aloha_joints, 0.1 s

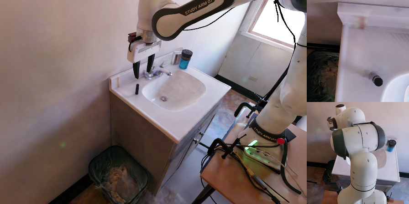R joints 5 16 18 -109 -8 125 67, 573 219 153, -1 0 -100, 8 -100 0, 79. Camera 126 742 575, 42 -62 -66, -74 -65 14
[0.081, 0.275, 0.310, -1.907, -0.144, 2.181, 1.178, 0.99]

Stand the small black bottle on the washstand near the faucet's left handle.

[0.079, 0.270, 0.311, -1.917, -0.140, 2.202, 1.172, 1.00]
